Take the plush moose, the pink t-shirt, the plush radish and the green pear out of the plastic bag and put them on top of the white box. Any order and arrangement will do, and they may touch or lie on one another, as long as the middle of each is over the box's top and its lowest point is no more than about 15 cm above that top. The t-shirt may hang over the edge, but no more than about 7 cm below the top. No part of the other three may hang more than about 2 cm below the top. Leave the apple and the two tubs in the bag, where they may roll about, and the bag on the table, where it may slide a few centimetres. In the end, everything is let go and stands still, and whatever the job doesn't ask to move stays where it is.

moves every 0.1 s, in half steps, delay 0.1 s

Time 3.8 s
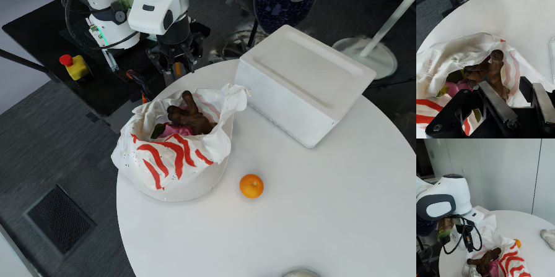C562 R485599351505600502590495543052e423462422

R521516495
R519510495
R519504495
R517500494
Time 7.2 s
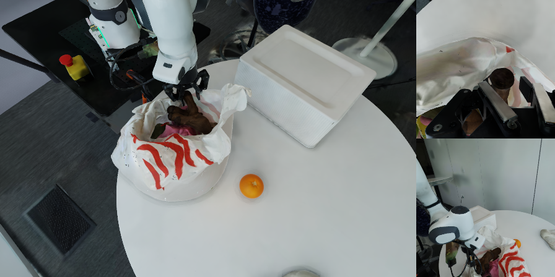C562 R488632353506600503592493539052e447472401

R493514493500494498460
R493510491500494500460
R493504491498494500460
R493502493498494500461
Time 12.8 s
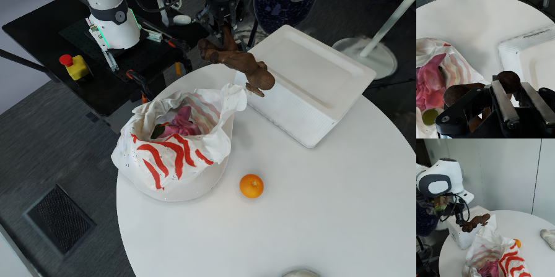C562 R515585369514598510589483543024e423462425

R591508514506502489490
R593510514506502489490
R597510513506502487490
R609508517508502485490
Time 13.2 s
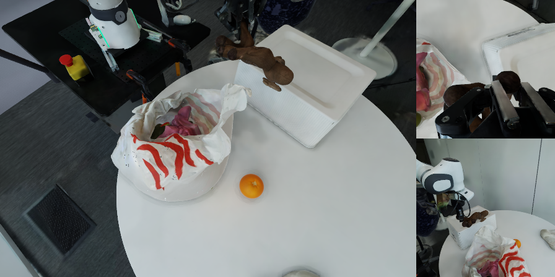C562 R528584373518597514587478543024e430463422

R591510512506502487490
R595512512506502487490
R599512513506502487490
R609510517508500485490
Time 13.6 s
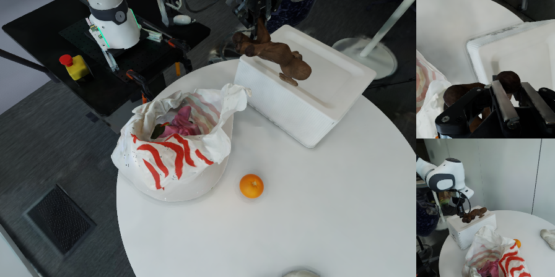C562 R539584376522596518586472542024e436464420

R591512512506500489490
R596512510506500487490
R599512511506500487490
R609510517508502485490
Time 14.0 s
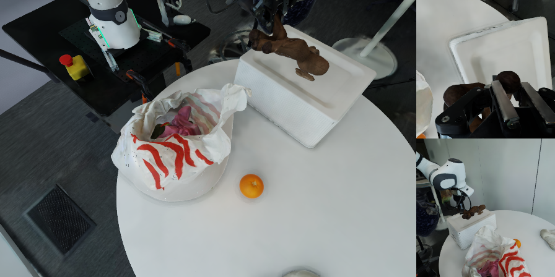C562 R551583380525594521585468542024e442466417

R591512512506502487490
R595514512506502487490
R599514513506502487490
R611512517508502485490
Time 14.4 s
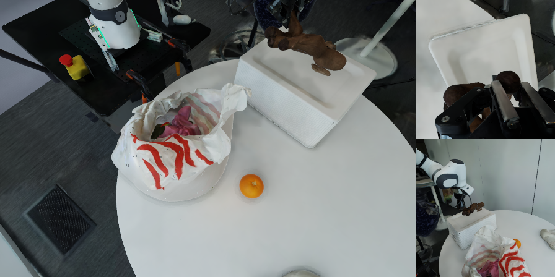C562 R562582383529593524583463541024e448468415

R594512510506502487490
R597514511508502485490
R601516511508502485490
R611516517509502483490
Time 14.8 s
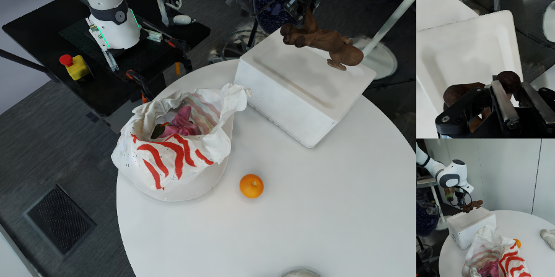C562 R573582387532591527581459541024e454471413

R594516510506502487490
R587532511508502487490
R581542510508502487490
R570542507506504487490
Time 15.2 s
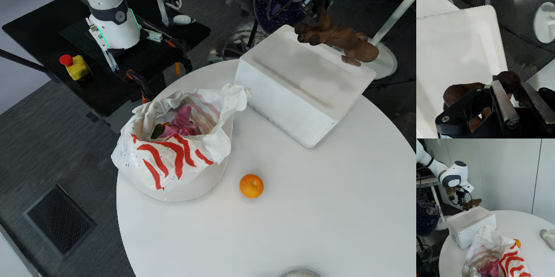C562 R584583390536589530579454540024e460475411

R558550503504502488490
R546552501503502490490
R537550498502502490490
R531542497501502492490
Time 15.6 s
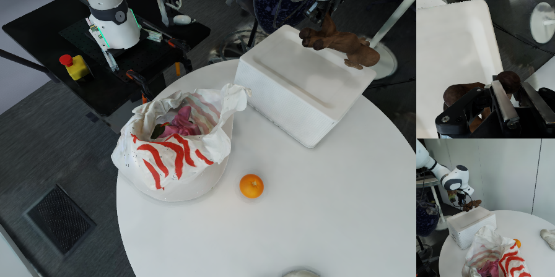C562 R589588392537587532579452539024e465479409

R527538496501502492490
R523534495501502492490
R521532493499502492490
R519534493499502492490
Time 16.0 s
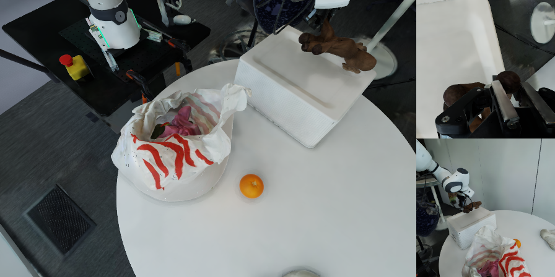C562 R591592393537587532579452539024e468481409

R519534495501502492490
R519532495501502492490
R517526494501502492490
R517520493499502492490
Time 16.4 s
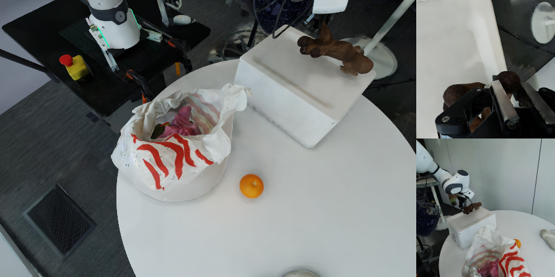C562 R591595393537587532579452539024e469482408

R517516493499502492490
R517514493499502492490
R517514493501502492490
R513514494501502494490
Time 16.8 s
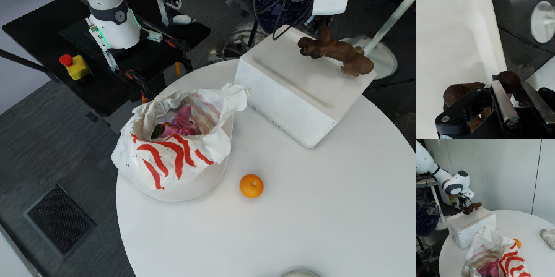C562 R592595393538587532578451539024e469483408

R509510495
R505506495
R501502496
R499500496
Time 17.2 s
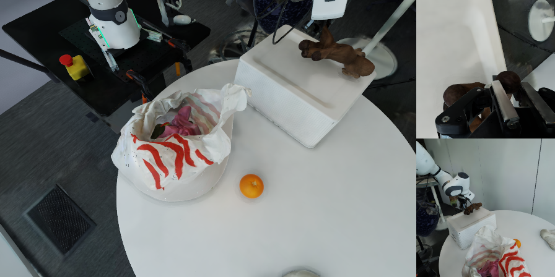C562 R593597393540586531578450538024e471484407

R499498496
hold
hold
hold
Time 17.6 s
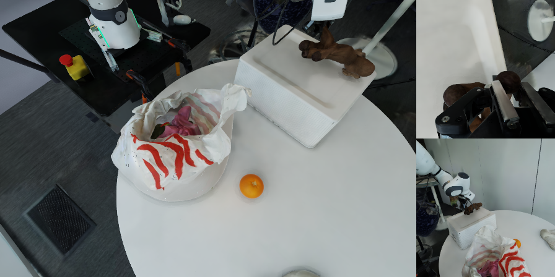C562 R593597392540586532577449538024e470484407

R498500498500500500524
R498500500500500500524
R498500500500500500524
R500500502500500500516
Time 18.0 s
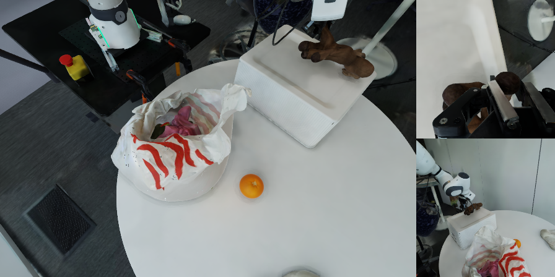C562 R593597392541586532578449538036e470484407

R499500504500500500507
R499500506
R499500506
R499500504
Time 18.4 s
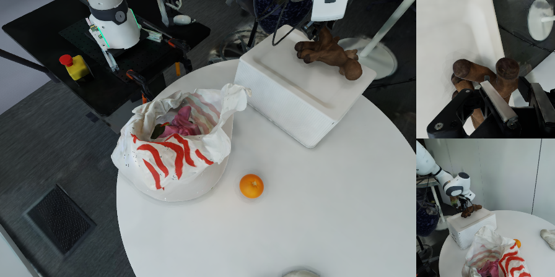C562 R593597392541586532578449538048e470484407

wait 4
R489482494
R481464489
R465436476
R449412466
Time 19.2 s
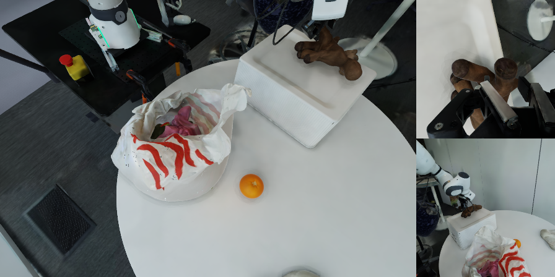C562 R594595391541586531577449538048e469483407

R421416460499502506540
R399430458500506512540
R396452466500506514538
R388476467499510518529
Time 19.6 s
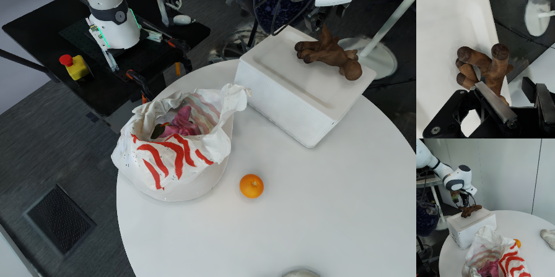C562 R590585385543585530577448537060e464478408

R384492466497514522520
R378500463496516524511
R399500474497512520500
R399496474499514520500
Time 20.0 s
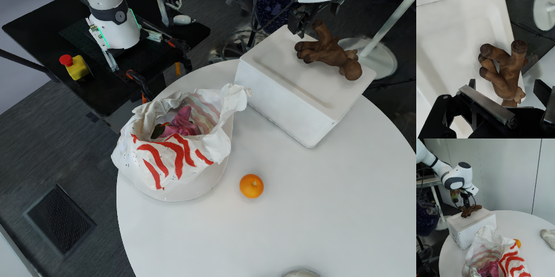C562 R577583378540588525582454533089e457473410

R395496470499516520500
R386496464497518522500
R403494473499514518500
R401492473499514518500
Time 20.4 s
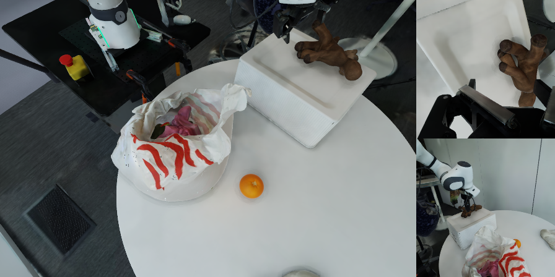C562 R566584372536591521587459528089e452471411

R397494472499516520500
R388496465497518522500
R405494475499514518500
R403494475499516518500
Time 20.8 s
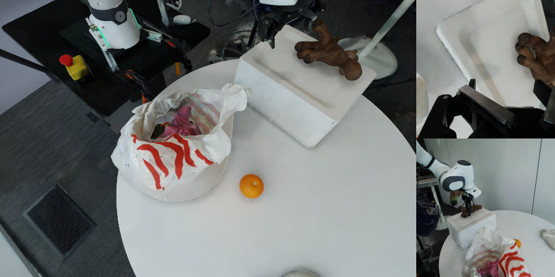C562 R556585366532593517591465523089e447468412

R399494472499516518500
R388494467497518520500
R405494475499514518500
R403492475499516518500
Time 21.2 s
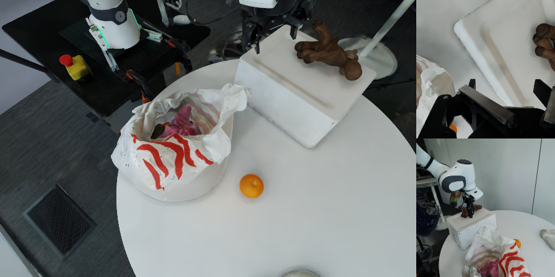C562 R545585360528595513594470518089e443467413

R401492475499518518500
R392494467497520520500
R406494478499516518500
R404494477499516518500
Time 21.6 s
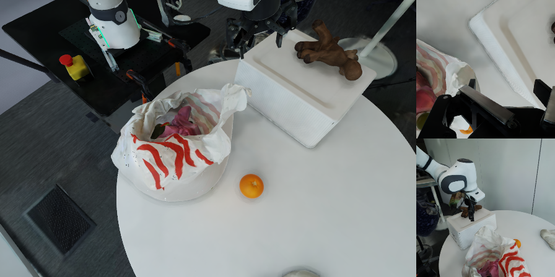C562 R535586354523597509596476511089e439465414

R401494475499518518500
R392494467497520520500
R409492476497516518500
R407492476499516518500
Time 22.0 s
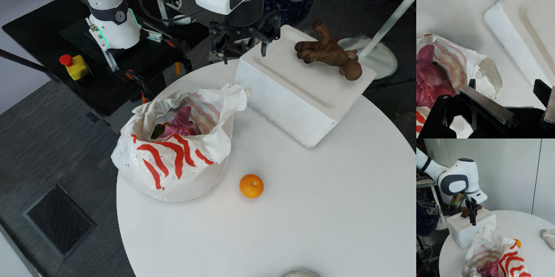C562 R524586349518598506598482505089e436465415

R403494475499518518500
R394496468497520520500
R409494476498516516500
R409500476497518518500
